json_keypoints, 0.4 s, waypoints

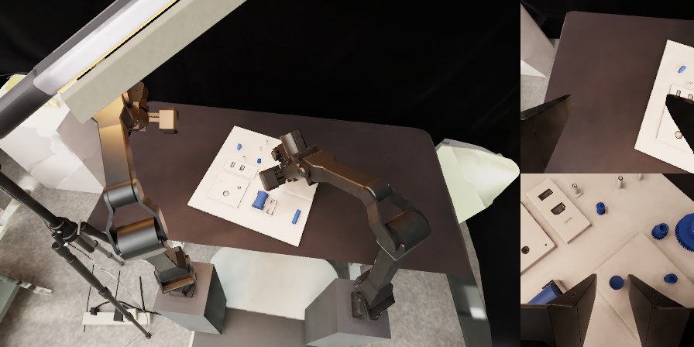R 359 4 88, 45 30 -84, 54 -84 0, 28. L 335 376 282, 58 6 -82, 11 -99 0, 86. Camera -165 42 848, 56 3 -83, 11 -99 3
{"right": {"points": [304.6, -32.1, 189.0, 345.7, 23.8, 88.2, 372.0, -16.6, 88.0]}, "left": {"points": [266.1, 368.4, 380.0, 341.2, 323.3, 282.4, 329.2, 428.6, 282.0]}}

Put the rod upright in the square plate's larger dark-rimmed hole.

{"right": {"points": [306.3, -38.1, 151.5, 347.1, 19.7, 51.5, 375.4, -20.6, 51.8]}, "left": {"points": [266.2, 368.4, 380.1, 341.2, 323.4, 282.3, 329.2, 428.7, 282.0]}}
